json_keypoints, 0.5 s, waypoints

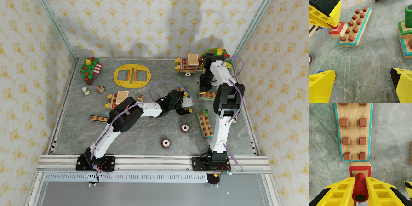R 424 -301 88, 0 0 -100, -99 11 0, 15. L 351 -213 48, 39 -80 -46, -90 -23 -36, 82. Camera -165 3 954, 49 -1 -87, 0 -100 1
{"right": {"points": [423.9, -300.5, 208.2, 441.2, -302.9, 88.2, 406.0, -299.1, 88.2]}, "left": {"points": [304.3, -117.3, 103.2, 305.3, -224.6, 29.2, 397.1, -201.0, 66.2]}}

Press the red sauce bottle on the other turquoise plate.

{"right": {"points": [422.1, -309.2, 192.9, 429.8, -311.4, 72.8, 410.0, -308.7, 73.1]}, "left": {"points": [304.4, -119.7, 101.4, 306.7, -227.9, 28.6, 398.4, -203.2, 66.8]}}
